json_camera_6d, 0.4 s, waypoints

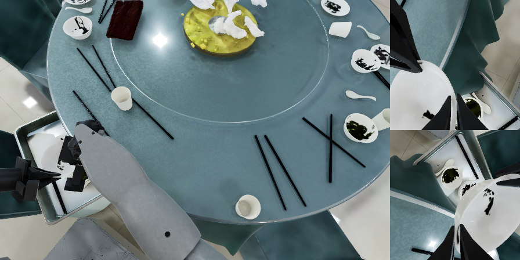R -341 85 661, -49 32 81, -87 -23 -43, 6. L -400 133 635, 57 9 81, -19 98 2, 7. Camera 737, 5 -40 -91
{"right": {"position": [-0.341, 0.085, 0.661], "rotation": [-0.052, 0.917, -0.396, -0.873, -0.234, -0.428], "gripper": 0.006}, "left": {"position": [-0.400, 0.133, 0.635], "rotation": [0.797, 0.166, -0.581, -0.189, 0.982, 0.022], "gripper": 0.007}}

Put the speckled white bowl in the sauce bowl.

{"right": {"position": [-0.340, 0.085, 0.661], "rotation": [-0.053, 0.920, -0.388, -0.878, -0.228, -0.421], "gripper": 0.028}, "left": {"position": [-0.400, 0.136, 0.635], "rotation": [0.787, 0.165, -0.594, -0.189, 0.982, 0.022], "gripper": 0.000}}
